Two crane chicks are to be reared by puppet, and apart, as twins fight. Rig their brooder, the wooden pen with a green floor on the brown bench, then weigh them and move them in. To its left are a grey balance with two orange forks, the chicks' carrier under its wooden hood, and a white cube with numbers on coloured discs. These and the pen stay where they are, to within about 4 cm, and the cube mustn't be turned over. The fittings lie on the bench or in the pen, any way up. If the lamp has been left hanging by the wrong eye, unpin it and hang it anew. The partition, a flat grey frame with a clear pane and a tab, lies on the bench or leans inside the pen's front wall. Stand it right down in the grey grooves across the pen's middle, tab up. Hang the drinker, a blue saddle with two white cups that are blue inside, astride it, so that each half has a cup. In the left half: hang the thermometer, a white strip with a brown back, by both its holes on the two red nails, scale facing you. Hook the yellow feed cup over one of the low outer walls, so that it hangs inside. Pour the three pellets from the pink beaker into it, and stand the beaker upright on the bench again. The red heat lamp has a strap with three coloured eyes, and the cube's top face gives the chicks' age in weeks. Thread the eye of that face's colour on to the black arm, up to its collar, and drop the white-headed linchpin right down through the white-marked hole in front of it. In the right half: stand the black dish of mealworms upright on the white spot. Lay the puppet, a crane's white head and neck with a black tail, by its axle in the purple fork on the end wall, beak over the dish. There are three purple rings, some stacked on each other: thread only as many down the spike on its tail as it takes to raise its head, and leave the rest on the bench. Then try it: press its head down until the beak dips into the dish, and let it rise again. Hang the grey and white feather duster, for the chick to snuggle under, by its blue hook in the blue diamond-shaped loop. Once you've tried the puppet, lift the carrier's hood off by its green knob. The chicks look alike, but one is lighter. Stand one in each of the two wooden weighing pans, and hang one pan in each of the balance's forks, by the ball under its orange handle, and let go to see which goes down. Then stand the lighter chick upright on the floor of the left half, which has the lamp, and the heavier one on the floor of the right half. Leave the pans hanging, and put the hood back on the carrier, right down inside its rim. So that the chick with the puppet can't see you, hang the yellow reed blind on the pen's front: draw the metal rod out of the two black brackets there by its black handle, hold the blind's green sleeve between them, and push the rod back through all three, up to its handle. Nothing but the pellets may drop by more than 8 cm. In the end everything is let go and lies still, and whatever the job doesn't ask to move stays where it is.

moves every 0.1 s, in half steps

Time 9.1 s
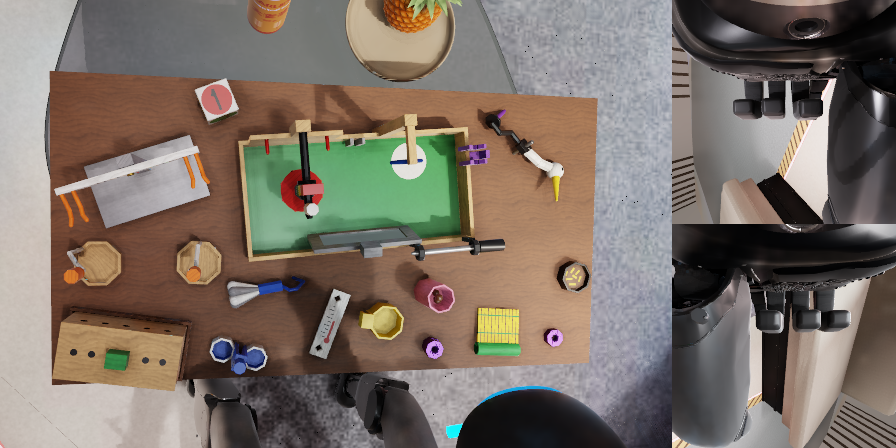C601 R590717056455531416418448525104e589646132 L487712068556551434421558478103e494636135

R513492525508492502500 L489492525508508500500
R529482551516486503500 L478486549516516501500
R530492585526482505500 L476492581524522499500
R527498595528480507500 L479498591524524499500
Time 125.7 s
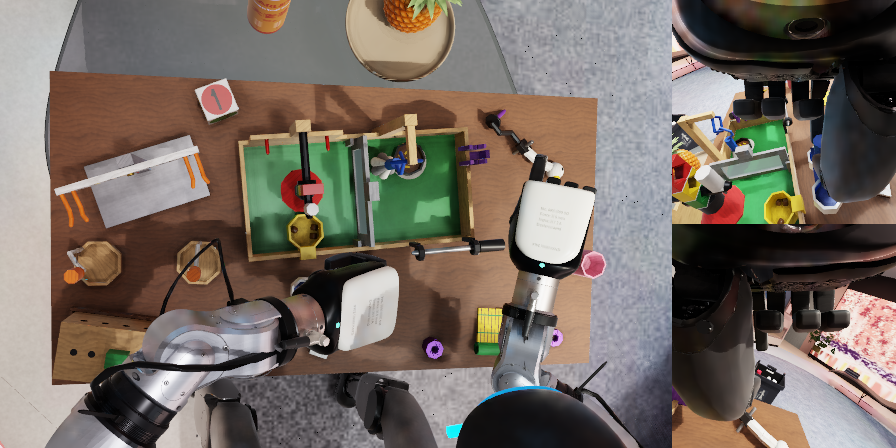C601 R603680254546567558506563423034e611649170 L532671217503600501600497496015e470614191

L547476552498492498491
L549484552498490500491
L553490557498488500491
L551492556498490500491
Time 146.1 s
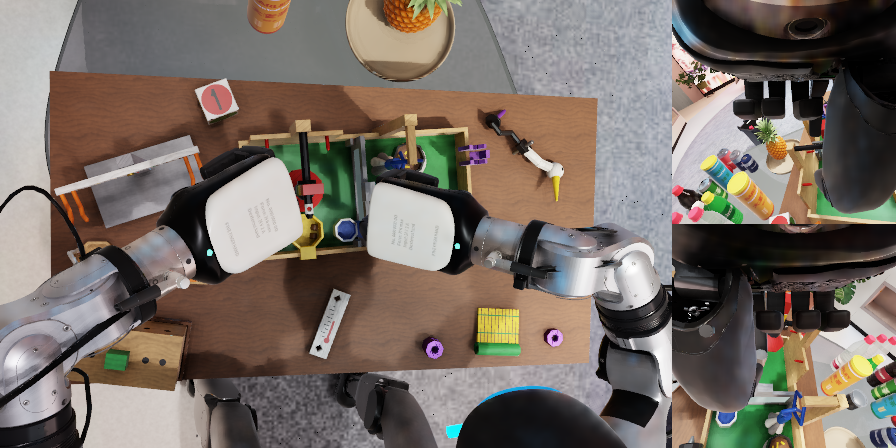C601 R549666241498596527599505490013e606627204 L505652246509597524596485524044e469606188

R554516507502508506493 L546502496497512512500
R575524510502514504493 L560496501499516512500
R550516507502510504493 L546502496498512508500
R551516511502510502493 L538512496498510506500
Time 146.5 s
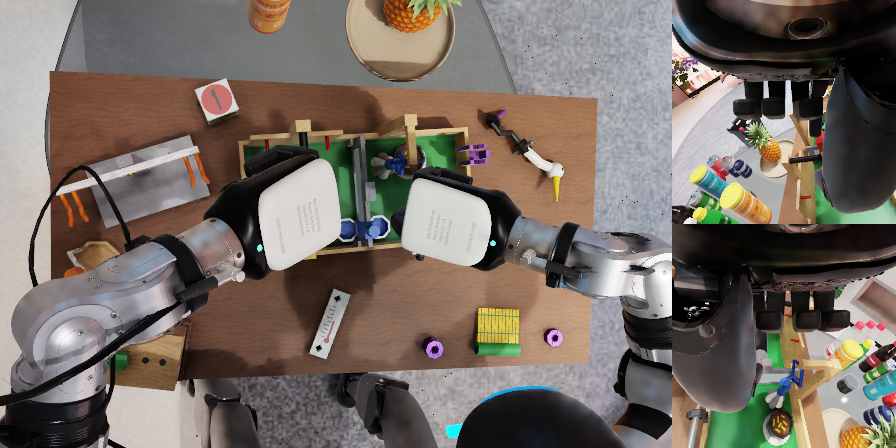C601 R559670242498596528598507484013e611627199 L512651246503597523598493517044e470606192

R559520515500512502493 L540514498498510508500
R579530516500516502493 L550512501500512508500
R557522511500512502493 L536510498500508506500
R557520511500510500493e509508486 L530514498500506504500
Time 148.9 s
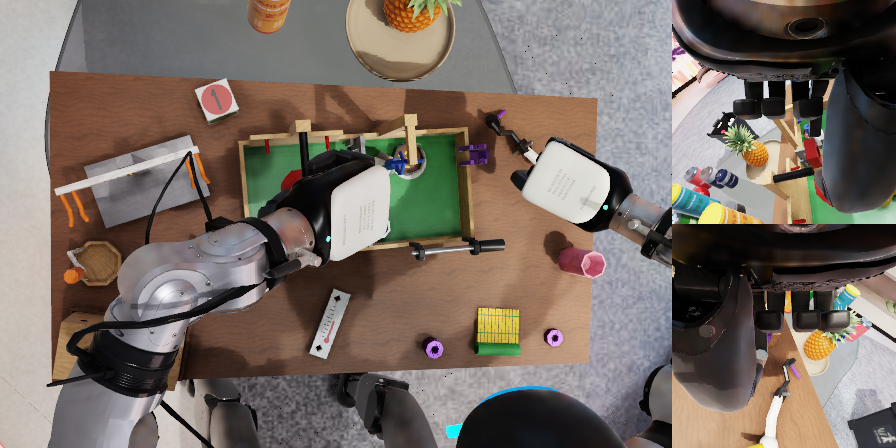C601 R608689253512594531590502457013e616623195 L524662247497597525600502506044e476614199

R524514491496502496493
R519514489496502494493
R513512487496502496493
R509510490
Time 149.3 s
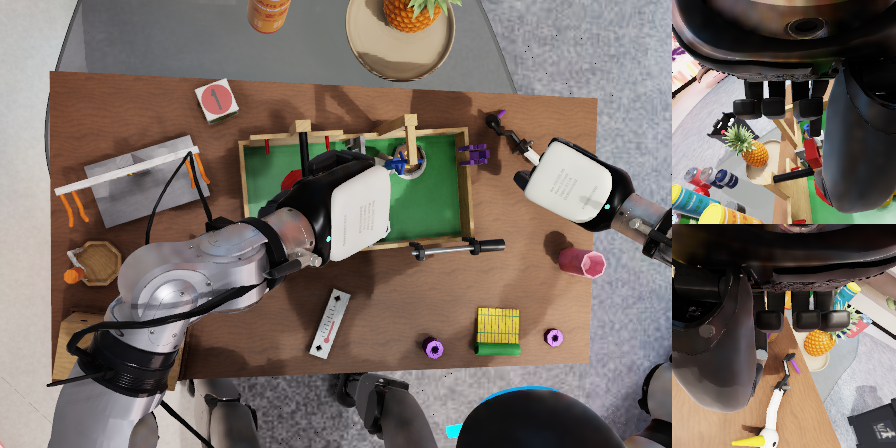C601 R609690252513595530590501457013e615623195 L525662247497597525600501506044e476614199

R508506492
R508506492
R506504494
R504502498
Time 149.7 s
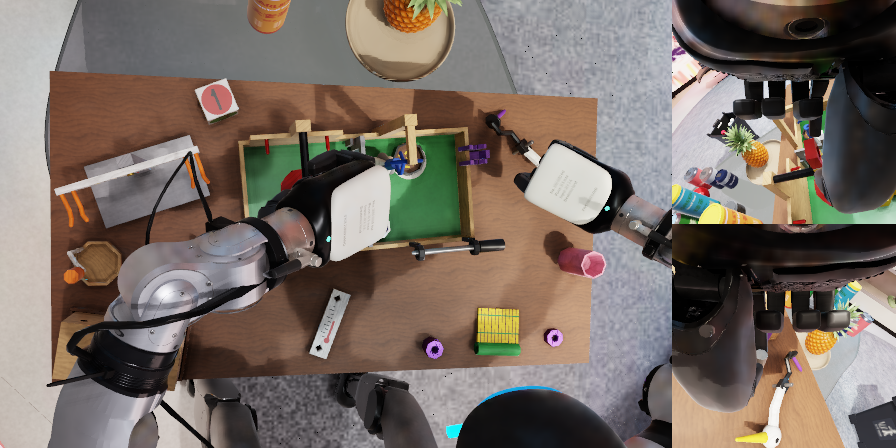C601 R610690252514595529590500456013e616623195 L525662247497597525600501506044e476614199

R504500498
hold
hold
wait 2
L500510504
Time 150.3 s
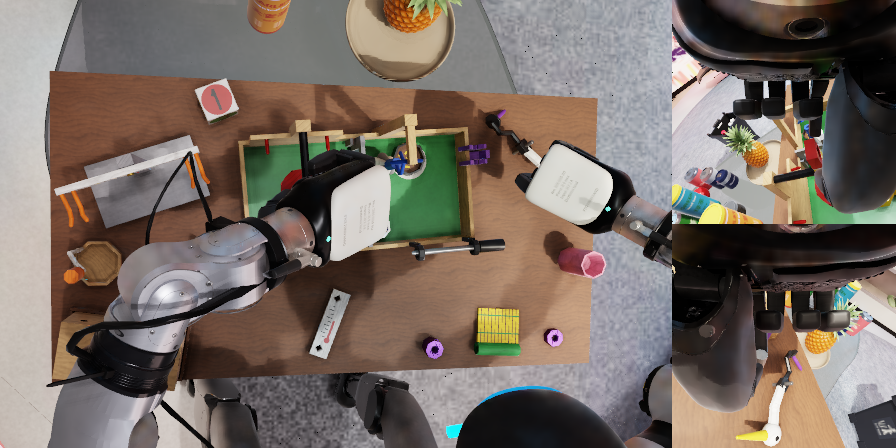C601 R610690252514595529590500456013e616623195 L525662247497597525600501506044e476614199

L500518506
L496522508
L494516504
L492516502
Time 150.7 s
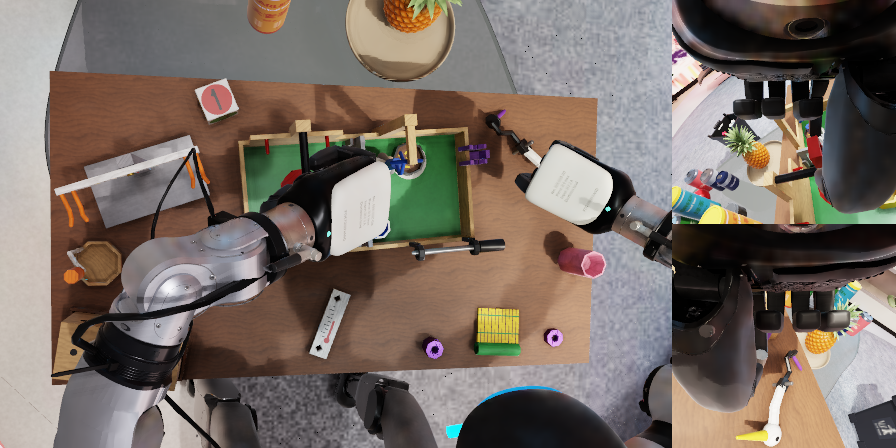C601 R610690252514595529590500456013e616623195 L525664248498597526600500506044e476616200

L494520502
L494524502
L492524502
L492520500
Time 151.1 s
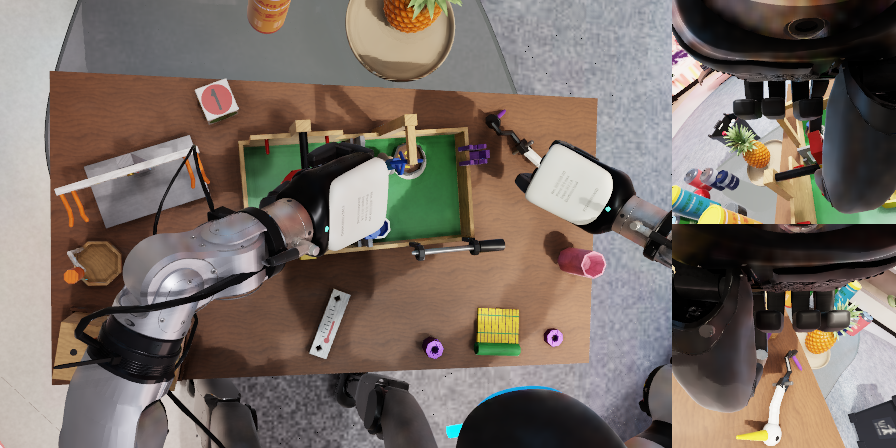C601 R610690252514595529590500456013e616623195 L525666250498597526600500506044e477617200

L492516498
L494512494
L496510494498498502460
L498508494498498502460
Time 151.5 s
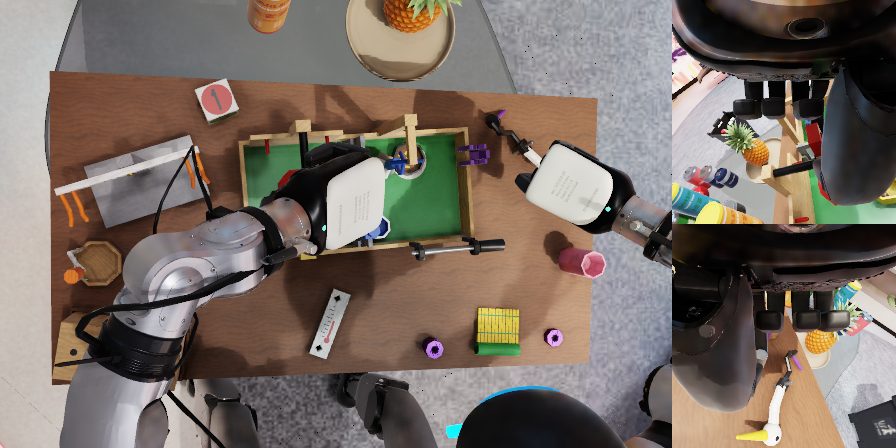C601 R610690252514595529590500456013e616623195 L525667249497597526600501506023e477617200

L498506496498498500484
L498506496498498500483
L498506498498498500483
L498504498
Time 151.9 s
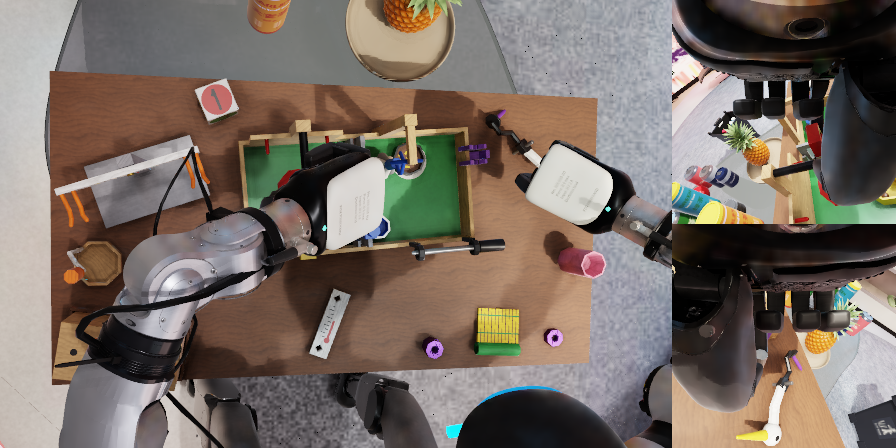C601 R610690252514595529590500456013e616623195 L525667249498597526600501507023e477617200

L498504496
L498504498
L498504498
L498504498
L498504498
L498504498
L498504498
L498504498
L498504498
L498504498
L498504498
L498504498
L499500490
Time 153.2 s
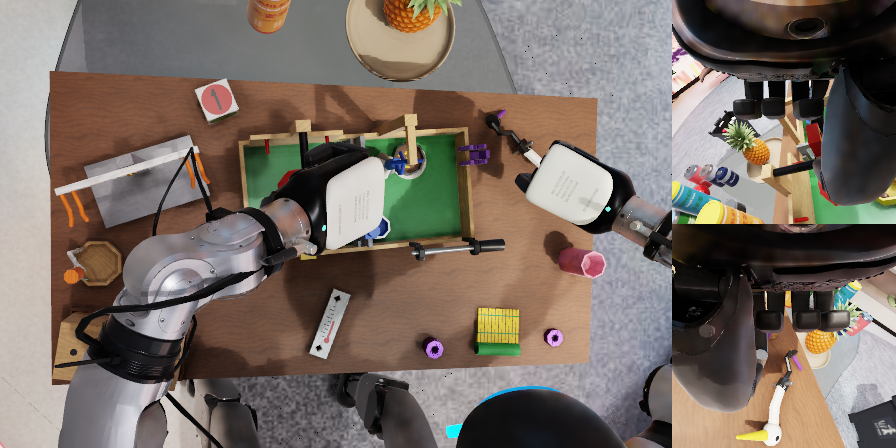C601 R610690251514595529590500456013e616623195 L525667250498597526600500507023e477617199

L499498482
L500498468
L502498458
L504496454
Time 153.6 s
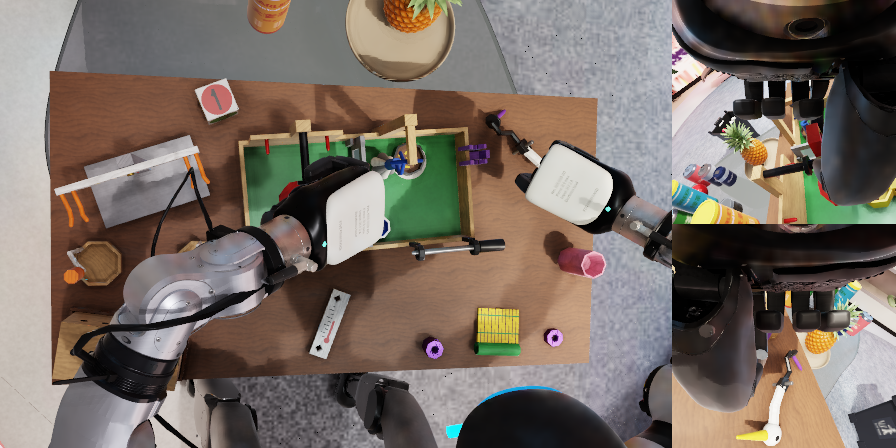C601 R610690251514595529590500456013e616623195 L525667245498597525600500509023e474617196

L504498454
L506494454
L510490455
L522480461502504502490
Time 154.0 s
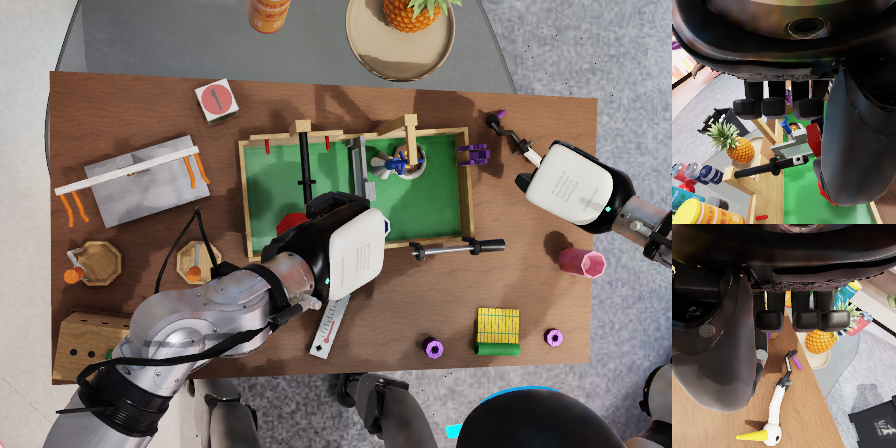C601 R610690251514595529590500456013e616623195 L525669235496597523600503507023e471617191

L537464474506502498490
L548464468504504498490
L556466457502504498490
L546474466
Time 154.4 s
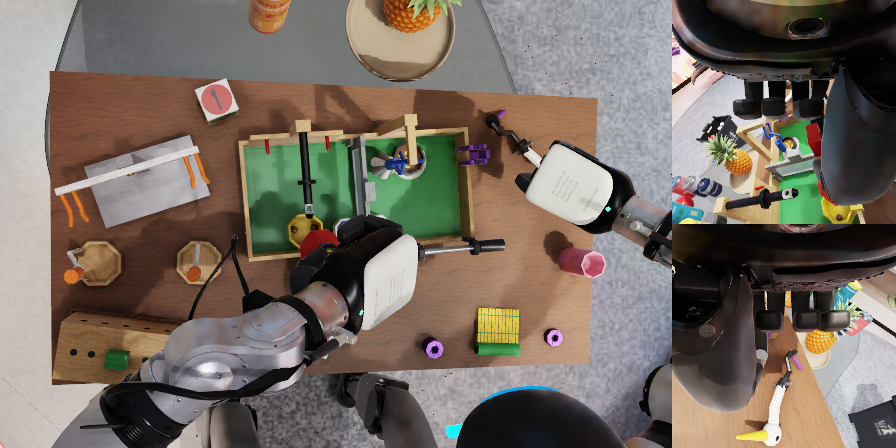C601 R610690251514595529590500456013e616623195 L533663229496597524600502505023e471617191

L550492461498504496490
L554506459498506496490
L564510453498508496490
L556528459500506498490
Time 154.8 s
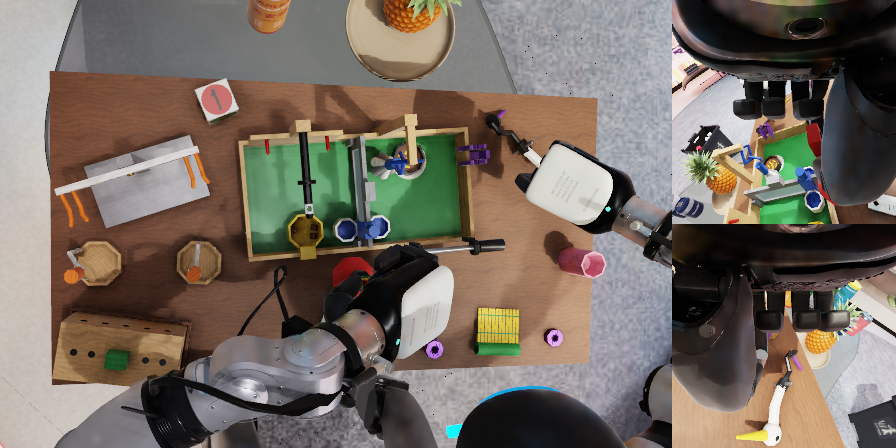C601 R610690251514595529590500456013e616623195 L543665220501598521600499501023e474623193

L550542465504504498490
L547550470504504496490
L541556476508504498490
L539562480508504498490
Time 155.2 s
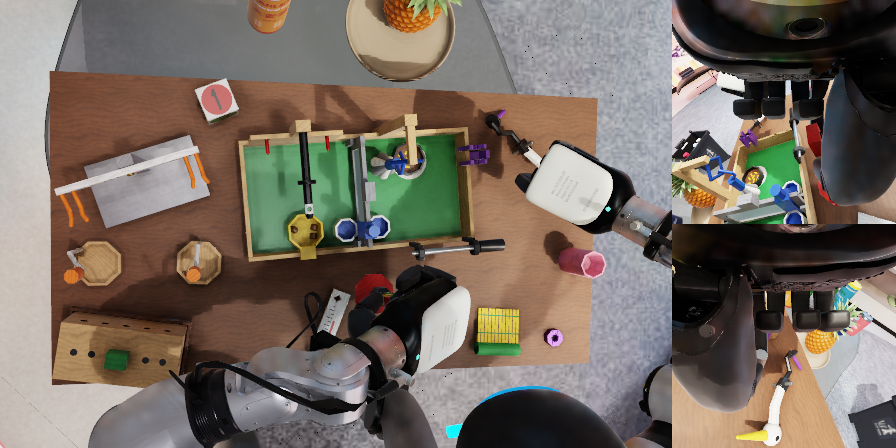C601 R610690251514595529590500456013e616623195 L551674214503598520600497499023e479632192

L531552484508502498490
L525550489508502498490
L525548489508502496490
L524540491508504496490
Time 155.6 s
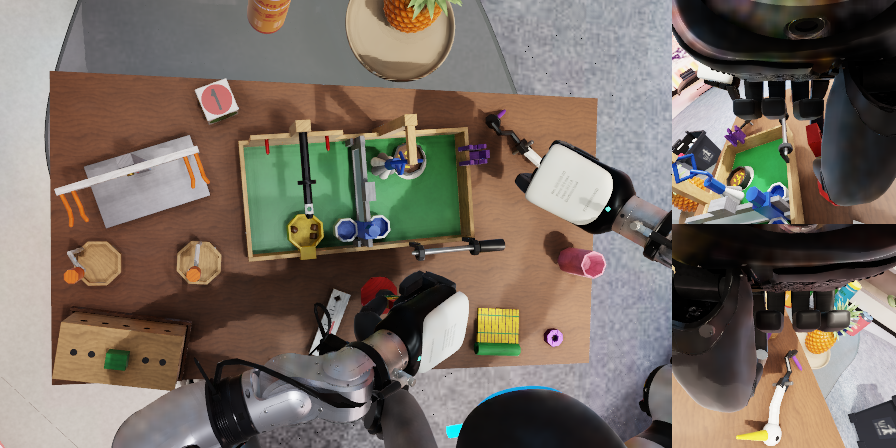C601 R610690251514595529590500456013e616623195 L555684212504598522600496500023e482639188

L520532493508504498490
L518526493508504496490
L516524491506504496490
L516520491504504496490
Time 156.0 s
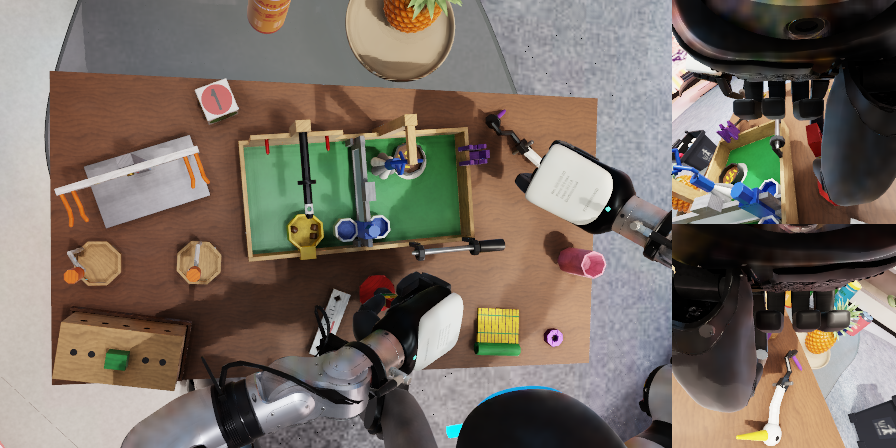C601 R610690251514595529590500456013e616623195 L556690211504597524600496499023e483641185

L516510493504504496490
L514508493
L512508493
L512510493
